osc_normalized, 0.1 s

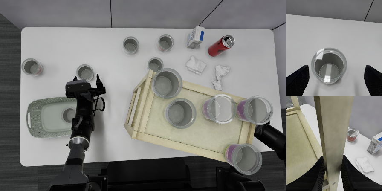R 321 -168 274, 63 65 -42, 72 -69 0, 21. L 444 315 102, 80 4 -60, 9 -99 6, 79. Camera 307 189 935, 8 -11 -99, -2 -99 11

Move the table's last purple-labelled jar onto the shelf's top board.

[0.000, 0.000, 0.000, 0.000, 0.000, 0.000, 0.68, -0.002, -0.002, 0.003, 0.000, 0.003, -0.005, -0.58]
